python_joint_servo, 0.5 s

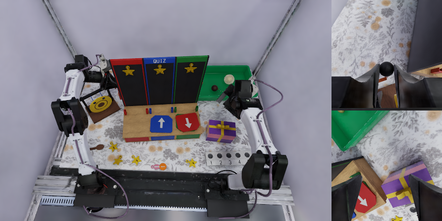R joints -1 83 72 -41 7 36, 368 -308 189, 61 -13 -78, -53 -80 -29, 85. L joints 11 128 119 -64 65 70, 494 261 180, 29 -87 -40, -95 -33 2, 26. Camera -148 -20 999, 51 1 -86, 4 -100 1
right.servo_j([-0.019, 1.457, 1.249, -0.714, 0.121, 0.631])
right.gripper.move(0.085)
left.servo_j([0.186, 2.241, 2.071, -1.110, 1.137, 1.228])
left.gripper.move(0.026)

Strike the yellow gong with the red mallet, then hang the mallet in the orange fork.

left.servo_j([0.209, 2.340, 2.230, -1.220, 1.144, 1.285])
left.gripper.move(0.000)
